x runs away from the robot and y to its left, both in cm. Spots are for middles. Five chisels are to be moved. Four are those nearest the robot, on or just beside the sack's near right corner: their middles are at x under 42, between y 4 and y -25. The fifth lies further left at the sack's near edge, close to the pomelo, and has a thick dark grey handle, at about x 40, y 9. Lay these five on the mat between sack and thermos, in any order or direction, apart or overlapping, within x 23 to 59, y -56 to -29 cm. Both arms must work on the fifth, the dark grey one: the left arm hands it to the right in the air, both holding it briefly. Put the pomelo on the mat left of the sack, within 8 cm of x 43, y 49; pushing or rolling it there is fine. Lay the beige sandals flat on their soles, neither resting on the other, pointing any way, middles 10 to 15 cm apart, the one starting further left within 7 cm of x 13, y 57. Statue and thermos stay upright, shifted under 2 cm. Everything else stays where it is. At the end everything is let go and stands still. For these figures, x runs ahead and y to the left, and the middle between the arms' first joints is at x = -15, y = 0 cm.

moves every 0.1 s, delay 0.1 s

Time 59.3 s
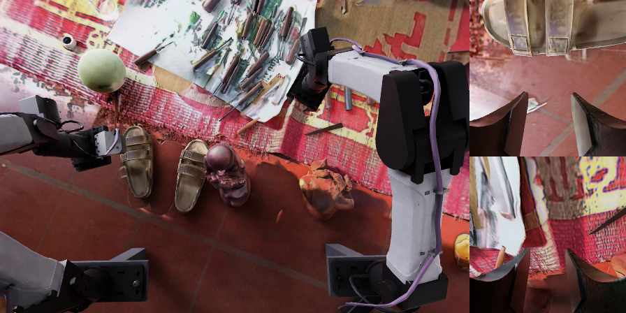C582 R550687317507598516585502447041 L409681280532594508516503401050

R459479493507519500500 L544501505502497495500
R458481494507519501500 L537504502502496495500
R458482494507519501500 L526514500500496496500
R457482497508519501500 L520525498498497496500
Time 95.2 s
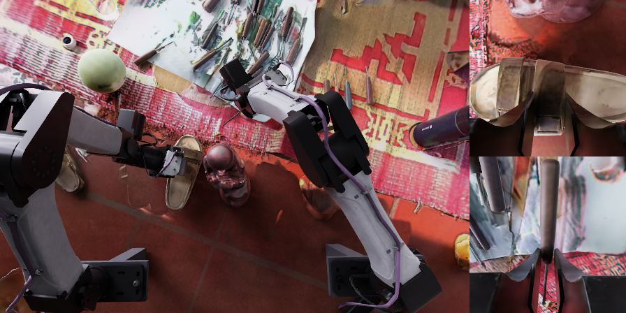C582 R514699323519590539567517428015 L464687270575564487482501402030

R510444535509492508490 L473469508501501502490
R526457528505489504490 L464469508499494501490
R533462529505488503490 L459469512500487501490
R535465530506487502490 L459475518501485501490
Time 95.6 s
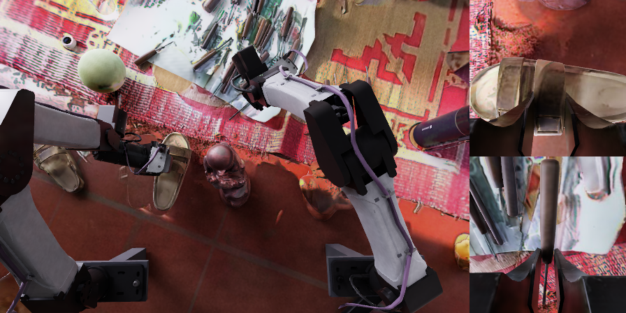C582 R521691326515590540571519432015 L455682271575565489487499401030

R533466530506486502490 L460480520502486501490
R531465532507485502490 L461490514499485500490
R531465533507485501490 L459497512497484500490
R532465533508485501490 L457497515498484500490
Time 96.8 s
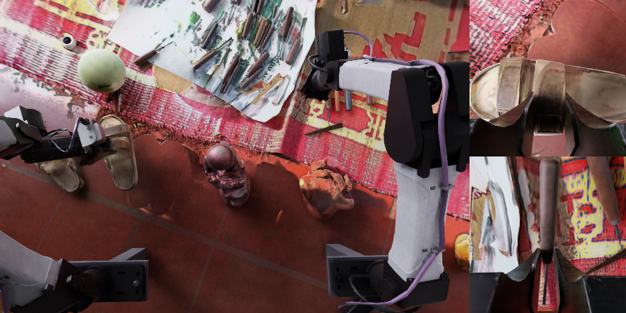C582 R561691329508593535590508456015 L416680285571566527535500406030

R535482523506486499490 L463492515498486495490
R536483525507486499490 L463492517499487495490
R538484529509485498490 L463491517499487495490
R542484531510485498490 L464493517499487495490
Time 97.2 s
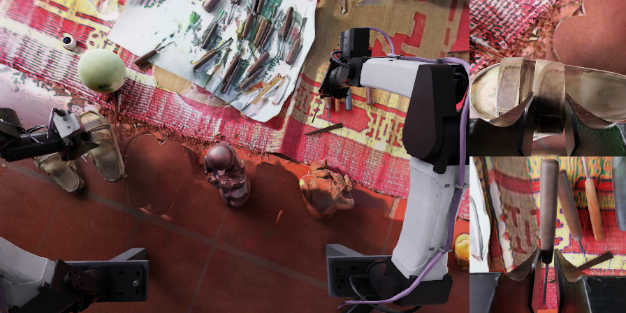C582 R575691330506594534594506468015 L401680290565566537549500413030

R545484533511484498490 L465496516499487495490
R546486529510484498490 L471500515500488495490
R545489525508484497490 L476504514501489496490
R545493523507483496490 L484506512501493496490
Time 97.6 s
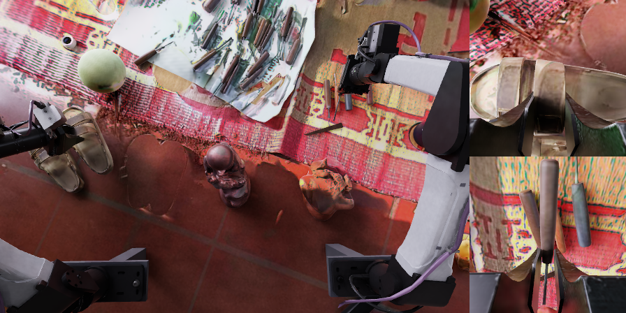C582 R589689332504593537598504479015 L389682294561566544559500419030

R544496522507483496490 L486508513502496497490
R540501520507483496490 L487508514503497498490
R536504519507484496490 L488507512504498498490
R527508518505487497490 L491507510504498498490
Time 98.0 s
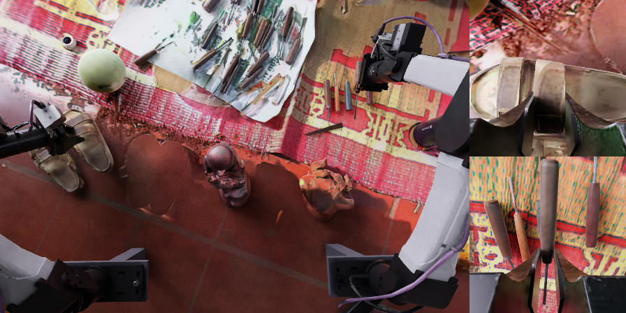C582 R603691334503592540600500491015 L387687295560566545562497421030

R519509518503491499490 L491507510504498498490
R512508518503494500490 L492506510504498499490
R509508515502496501490 L492506511505498499490
R508508512501497502490 L492506511505498500490
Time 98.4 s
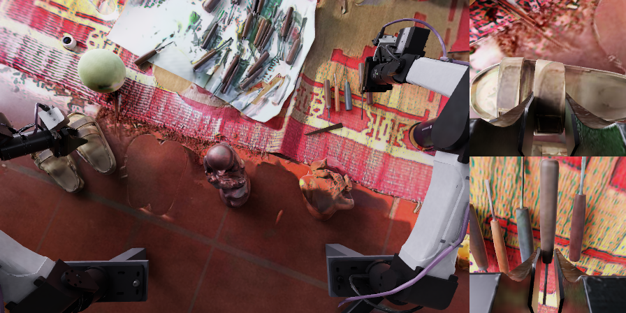C582 R608696336503592539600498499015 L387692295561565545562495422030

R508509511501498502490 L492506512505499500490
R507504510502499502490 L491502511505499500490
R506503509502499502490 L491498511504499500490
R505501510502499502490 L493498508503499500490
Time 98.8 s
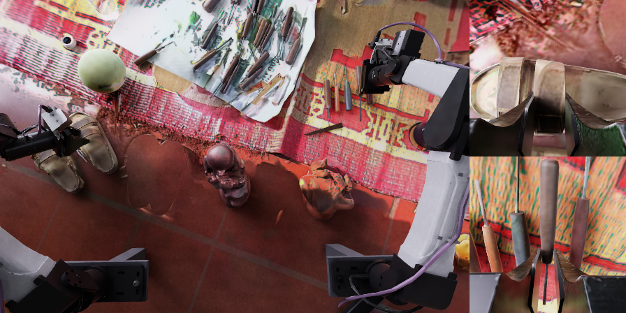C582 R608701336502593537600498500015 L386695296561564546562496422030

R506502512503499502490 L493497507503499500490
R505503511503499502490 L493497507503499500490
R505504510503499502490 L493497507503499500490
R505504511502499502490 L493497507503499500490
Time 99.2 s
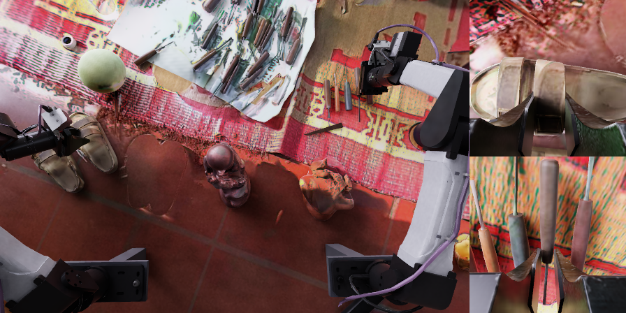C582 R608703336502593536600498500015 L386695296561564546562497422030

R506501512503499502490 L493497507503499500490
R505499510502499502490 L493497507503499500490
R504498506502499502490 L494497506
R504498506502499502490 L497498504
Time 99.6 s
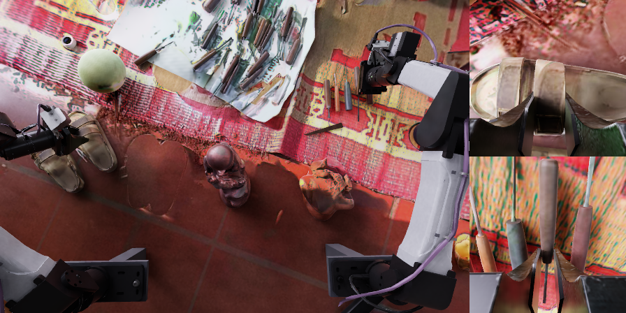C582 R609704337502593537600498500015 L385695297561564547563498422030

R504498506502499502490 L499497503
R504498506502499502490 L500497503
R504498506502499502490 L500497503
R504498506502499502490 L500497503
R504498506502499502490 L500497502
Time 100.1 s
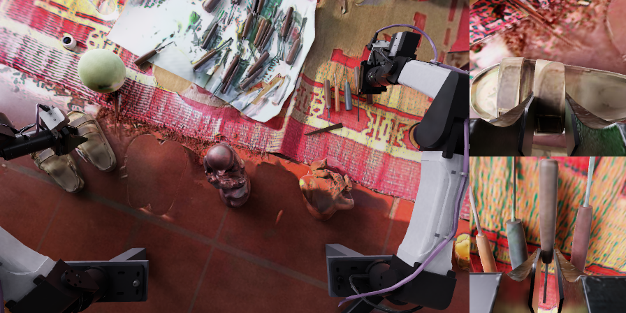C582 R609704337502593537600498500015 L384695297560564548563498422030

R504498506502499502490 L501498502
R503498505 L501498502
R501498504 L501498502
R500498504 L500498502
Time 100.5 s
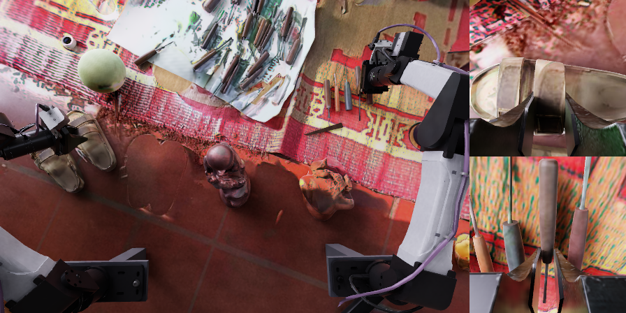C582 R610705337500593537600500500015 L384695297561564548563498422030

R500498504 L500498501
R500498504 L500498501
R500498504 L500498501
R500498504
R500498504
R500498504
R500498504
R500498503
R500498503
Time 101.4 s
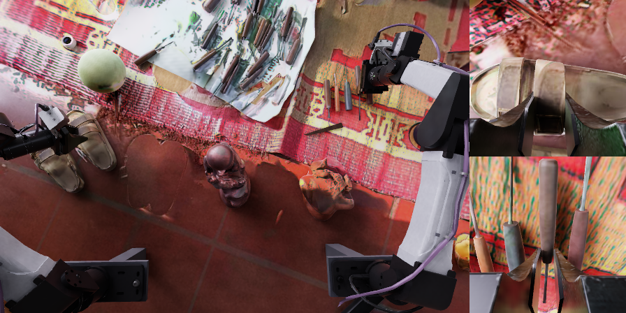C582 R610705338500593537600500501015 L385695297561563548563498422030

R500498502
R500498502
R500498502
R500498502
R500498502
R500498502
R500498502
R500498502
R500499502
R500499502
R500499502501500500517 L500499500500500500522
R500499501500500500517 L500499500500500500522
R500499501500500500515 L500499500500500500519
hold
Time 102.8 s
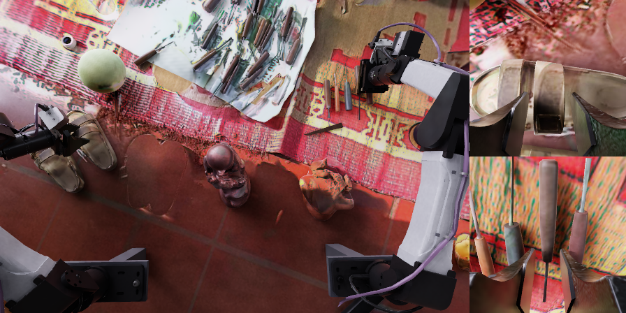C582 R610704338499592538600500501030 L385694298561563548563498422050

hold
R499501498
R500501498
R501478505504500499500 L500478500501500501500
R503454512508500498500 L500455500
R503431511510500497500 L500435498503500502500
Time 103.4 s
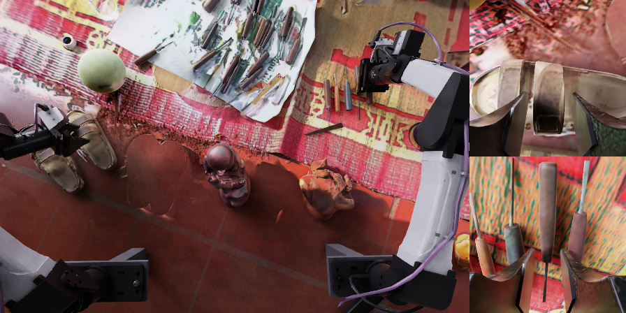C582 R609704337499593537600501501030 L385693297561562548563498422050

R505429521513500497500 L498445501503500503500
R508413528517500496500 L500446498504500502500
R507434526515500496500 L506471493
R504436507511500497500 L510466482500500498500
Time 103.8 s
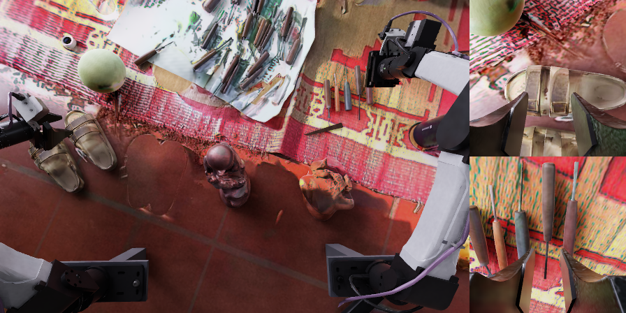C582 R610689338500591542600499501030 L383675299558562552563506423050

R503434498511500497500 L508454480502500500500
R503434490510500497500 L507448478503500501500
R506431497513500497500 L504448481505501502500
R508444508513500497500 L505468487503502501500
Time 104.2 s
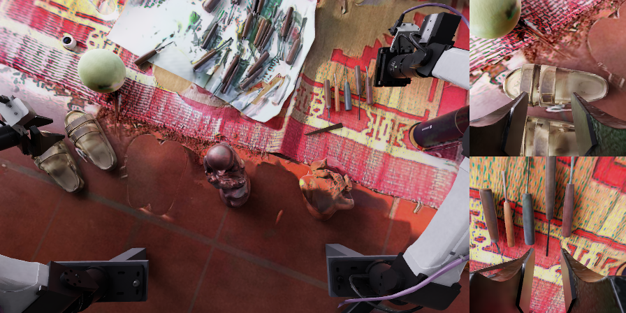C582 R609677333500590543600499501030 L384663294557562554564508424050

R506462510511500497500 L508488488
R503481508507500498500 L509502491498502497500
R501491502504500499500 L508506493498501497500
R501492502503500499500 L507507495498501497500
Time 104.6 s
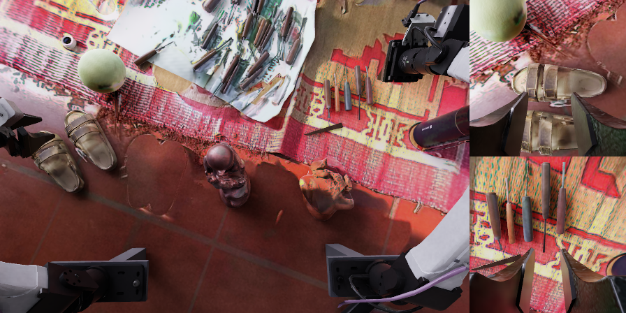C582 R610669334502588548600498501030 L383657293556561555564511423050

R501495501502500499500 L506509495498501497500
R500497500 L506511495498501497500
R500500499500500500500 L506512496498501497500
R500502498 L506514496498500497500
R500503498 L505514496498500497500
R500503498 L505513496498500497500
R500503498 L505512496498500497500
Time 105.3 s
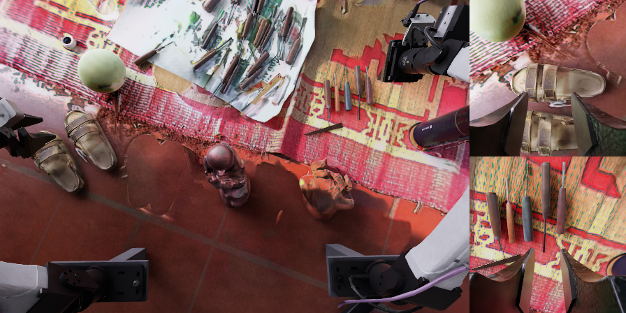C582 R610669334502588548600498501030 L383657292557561555563510423050

R500503498 L505512497
R500503497 L505512497
R500502498 L505511497
R500502498 L505511497
R500503498 L505511497
R500502498 L505511497
R500502498 L505511497
R500502498 L504510497
R500502498 L502506498
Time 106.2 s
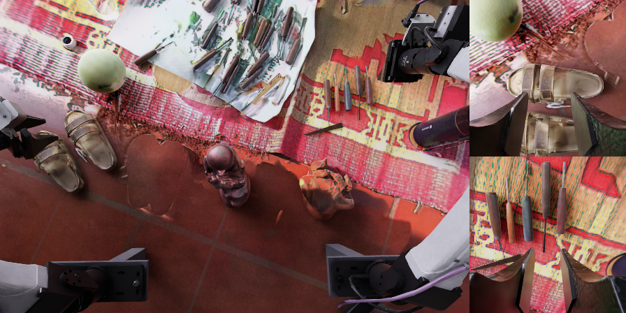C582 R610669333501588548600498501030 L384659292557561554563509423050

R500502498 L501503499
R500502498
hold
R501499502 L501502499
